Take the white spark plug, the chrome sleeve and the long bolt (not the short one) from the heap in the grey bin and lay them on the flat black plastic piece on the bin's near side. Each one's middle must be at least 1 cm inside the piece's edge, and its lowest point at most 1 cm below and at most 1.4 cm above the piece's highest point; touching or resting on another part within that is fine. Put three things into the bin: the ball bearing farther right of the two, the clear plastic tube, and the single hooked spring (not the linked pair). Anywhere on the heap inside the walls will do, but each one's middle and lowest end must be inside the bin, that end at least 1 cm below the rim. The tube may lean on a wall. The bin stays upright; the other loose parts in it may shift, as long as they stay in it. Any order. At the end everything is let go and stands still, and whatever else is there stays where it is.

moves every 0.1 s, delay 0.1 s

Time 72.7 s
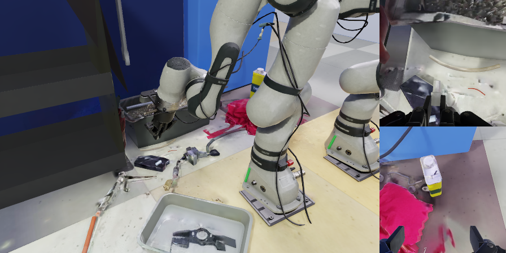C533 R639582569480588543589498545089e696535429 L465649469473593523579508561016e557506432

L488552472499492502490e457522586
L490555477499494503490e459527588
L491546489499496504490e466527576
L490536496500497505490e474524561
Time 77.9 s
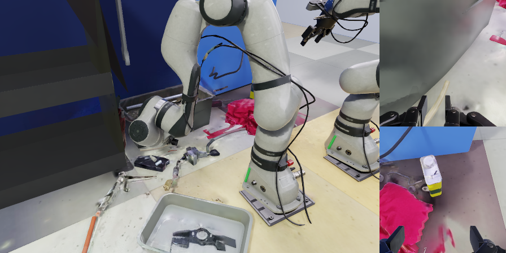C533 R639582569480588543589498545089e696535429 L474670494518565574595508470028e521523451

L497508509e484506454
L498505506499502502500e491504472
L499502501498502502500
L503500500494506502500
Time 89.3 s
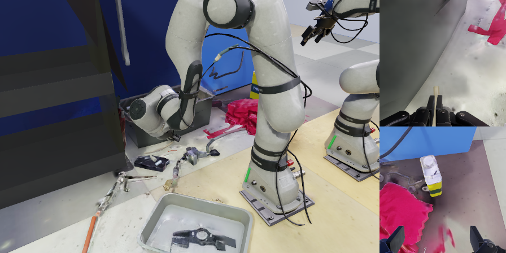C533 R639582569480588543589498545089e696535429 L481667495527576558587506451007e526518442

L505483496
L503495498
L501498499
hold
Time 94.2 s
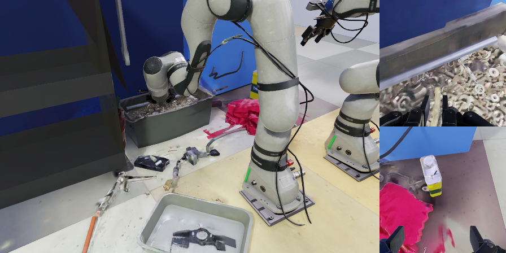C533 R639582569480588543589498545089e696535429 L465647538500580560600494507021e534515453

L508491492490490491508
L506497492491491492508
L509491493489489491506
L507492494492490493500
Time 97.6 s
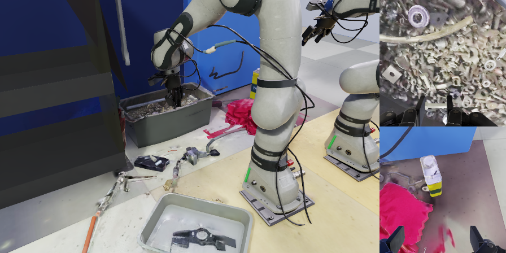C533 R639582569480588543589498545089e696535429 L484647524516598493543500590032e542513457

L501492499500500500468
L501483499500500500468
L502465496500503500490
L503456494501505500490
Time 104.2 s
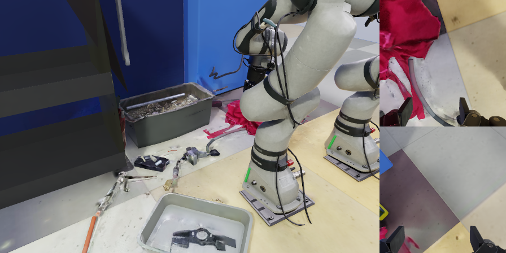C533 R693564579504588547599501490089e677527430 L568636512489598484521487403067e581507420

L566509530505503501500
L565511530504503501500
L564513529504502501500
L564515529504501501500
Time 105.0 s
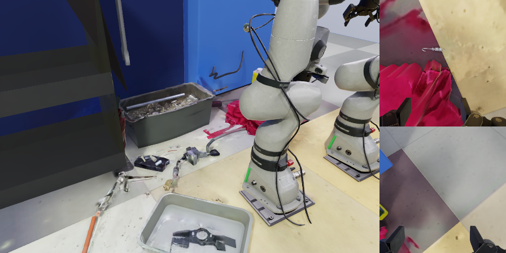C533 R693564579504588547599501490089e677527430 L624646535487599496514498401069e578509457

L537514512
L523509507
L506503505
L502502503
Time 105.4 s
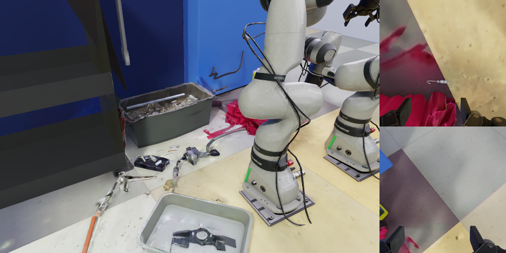C533 R693564579504588547599501490089e677527430 L638651539486599497514499401069e578516472

hold
hold
hold
hold
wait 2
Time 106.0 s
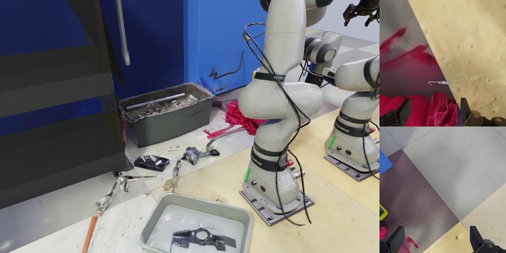C533 R693564579504588547599501490089e677527430 L638652540486599497514499401069e578516473

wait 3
L498507500
L496513499
L494528498500500498500
L492537499501499497500
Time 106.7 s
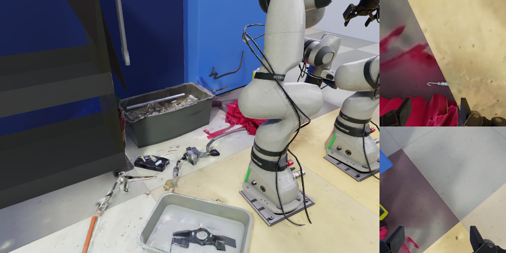C533 R693564579504588547599501490089e677527430 L637656539486599497514499401069e578518476

L492542499501499497500
L493540499
L497527500
L499517501
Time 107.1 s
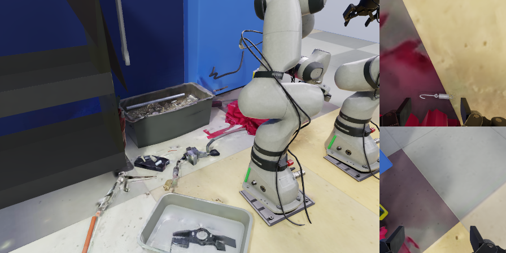C533 R693564579504588547599501490089e677527430 L634672538489599497515499401069e577523484

L499508502
L499507501
L500504500
hold
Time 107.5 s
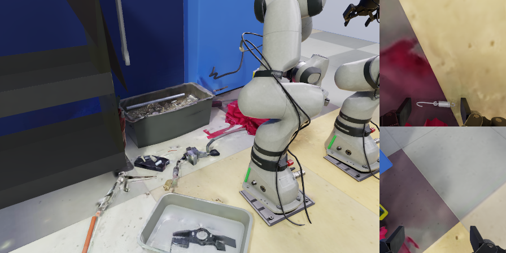C533 R693564579504588547599501490089e677527430 L634677539489599498515499401069e578526487

L500499501500500499460
L500499500500500499460
L499499500500500500460
L499500498500500500460
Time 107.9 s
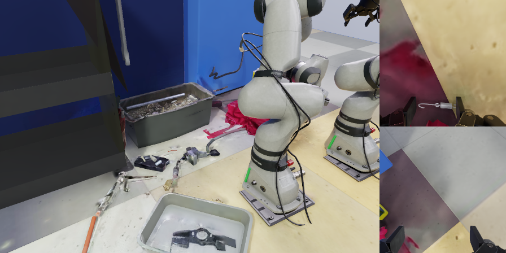C533 R693564579504588547599501490089e677527430 L634677539489599498515500401053e578526487

L499496499500500500460
L500490499500500500460
L501475499499500500460
L502464498
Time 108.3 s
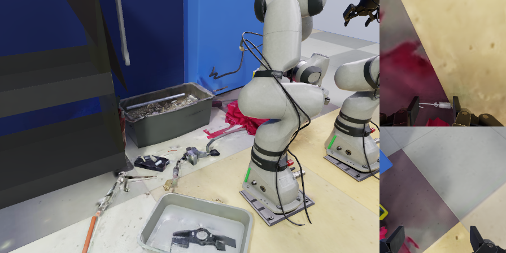C533 R693564579504588547599501490089e677527430 L635674539489599498515500401049e578524485

L501454499
L500451497
L496454497
L493461497
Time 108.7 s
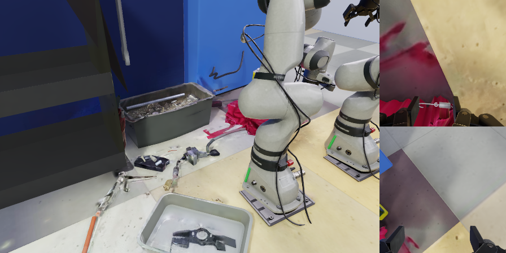C533 R693564579504588547599501490089e677527430 L635655540489599498515500401049e577516474

L494476497
L495485497
L497494497
L498497497
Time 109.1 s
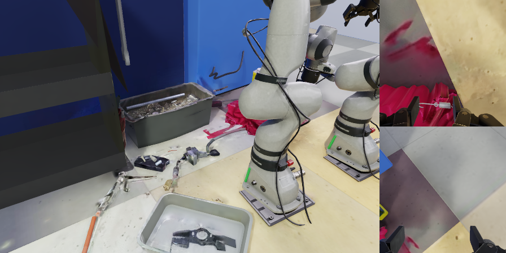C533 R693564579504588547599501490089e677527430 L634646540489599498515499401049e577512465

L499499498
L499499498
hold
hold
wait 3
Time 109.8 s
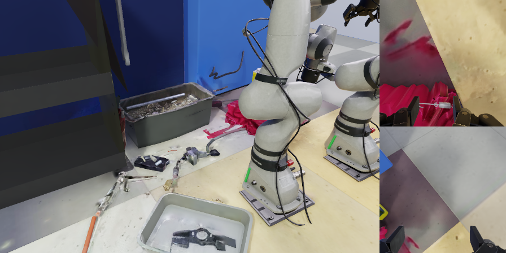C533 R693564579504588547599501490089e677527430 L633646539489599497515499401049e577512464

hold
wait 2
L495495500
L490490500
L473484499
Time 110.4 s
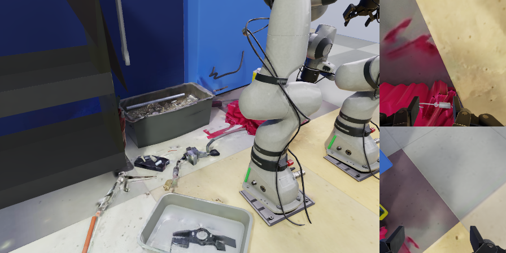C533 R693564579504588547599501490089e677527430 L632644539489599497515499401049e577511462

L462483497
L444485496
L435488495
L429491495501501499490
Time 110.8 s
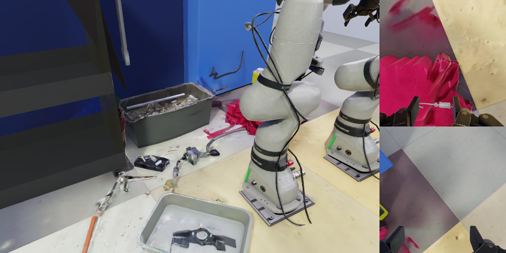C533 R693564579504588547599501490089e677527430 L613637538489599497515499401049e579507448

L430491496
L430492496500501499490
L429492496
L429492496500501500490
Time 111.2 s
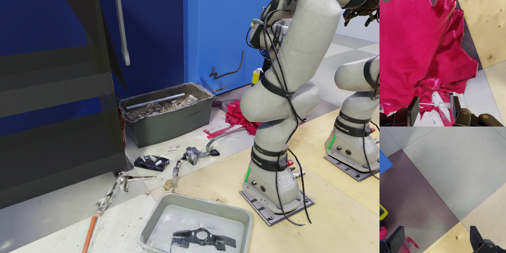C533 R693564579504588547599501490089e677527430 L582634536489599498514499401049e580506434

L430492495
L429492495500502500490
L428494496
L428495496
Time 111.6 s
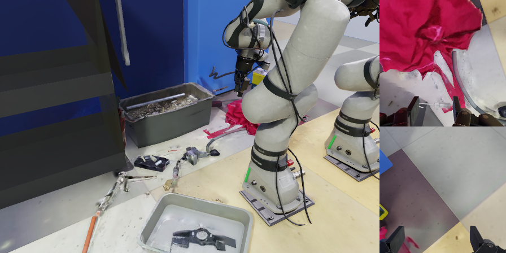C533 R693564579504588547599501490089e677527430 L551630533490599498513499401049e577506431

L429496497500502501490
L428499497
L427500496
L427502496
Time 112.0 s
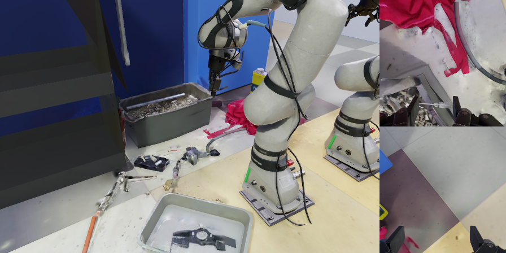C533 R693564579504588547599501490089e677527430 L520629530489599498511499401049e572505436

L428503496500501500490
L428508495
L427511494500502500490
L428516494
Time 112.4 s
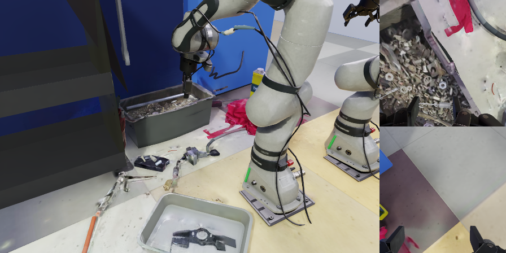C533 R693564579504588547599501490089e677527430 L489630526490599498511499401049e560507444

L429518495
L433526495
L436532494
L451538495
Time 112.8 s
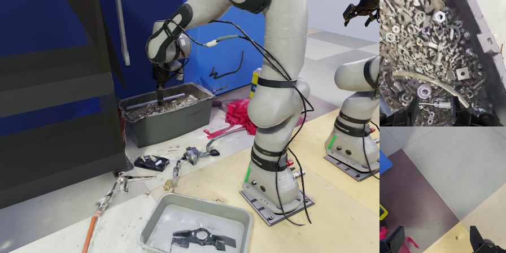C533 R693564579504588547599501490089e677527430 L460640522490599498510499400049e544512455

L464538497
L483530501
L492522501
L498513501
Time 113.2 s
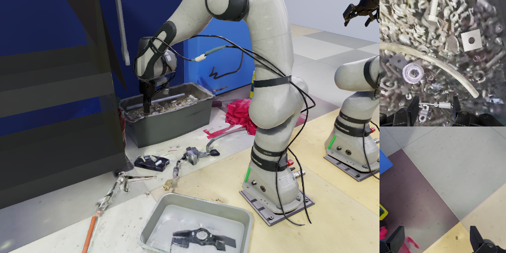C533 R693564579504588547599501490089e677527430 L448654520490599498509499400049e532520463

L499510501
L499506501
L499503501
L499501501500501500514
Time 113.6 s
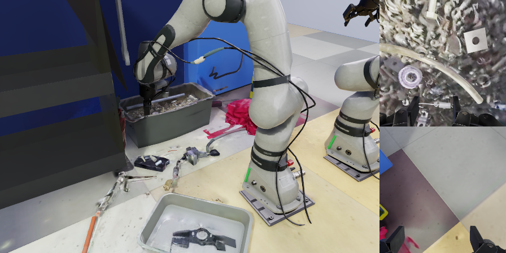C533 R693564579504588547599501490089e677527430 L448657521490599498509499400049e531521464

L499501500500501500512
L499501500500500500512
L499500500500500500507
hold
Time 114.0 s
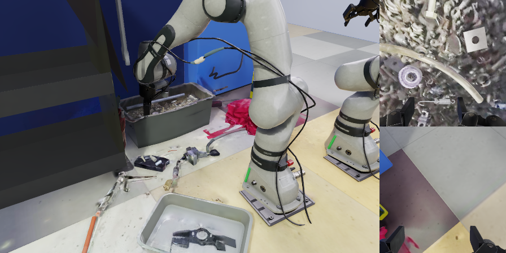C533 R693564579504588547599501490089e677527430 L448657521490599498509499400062e531521464

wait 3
L501493500
L501486500
L502466500
L502454500500500498500
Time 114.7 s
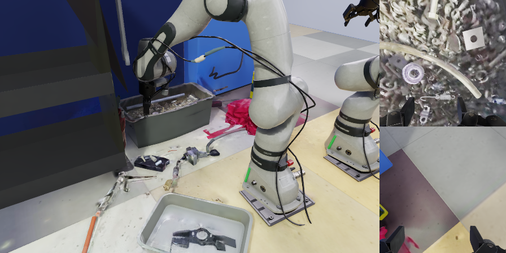C533 R693564579504588547599501490089e677527430 L447652521490599499509500400061e532519462

L502448499500500496500
L500451499500500496500
L499467500
L500479501500500498500
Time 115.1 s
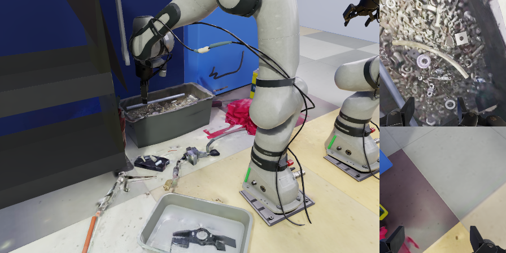C533 R693564579504588547599501490089e677527430 L447632521493600499509500400061e539514457

L501494500
hold
hold
hold
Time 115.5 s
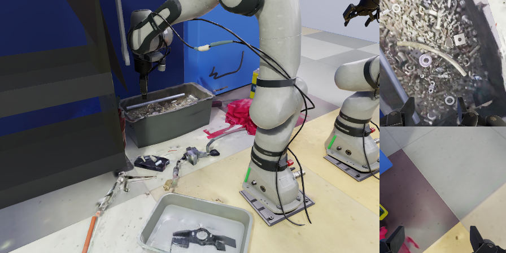C533 R693564579504588547599501490089e677527430 L448628521495600499509499400061e540513456

hold
hold
hold
hold
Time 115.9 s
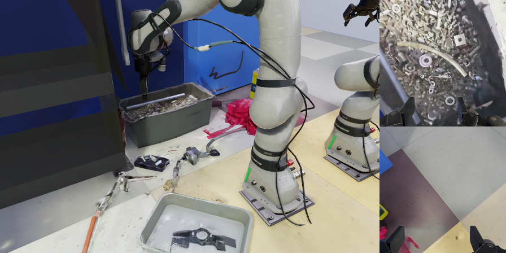C533 R693564579504588547599501490089e677527430 L448628521495600499509499400061e540514456

hold
hold
hold
hold
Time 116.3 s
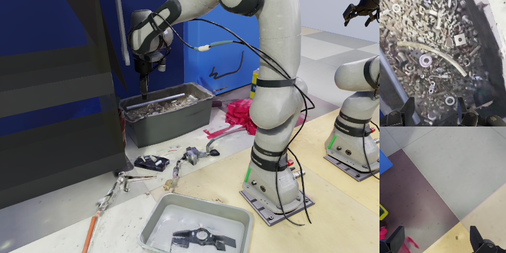C533 R693564579504588547599501490089e677527430 L448628521495600499509499400061e540514456

hold
hold
hold
hold
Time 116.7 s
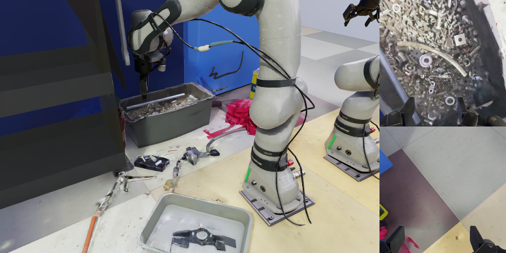C533 R693564579504588547599501490089e677527430 L448628521495600499509500400061e540514456

done
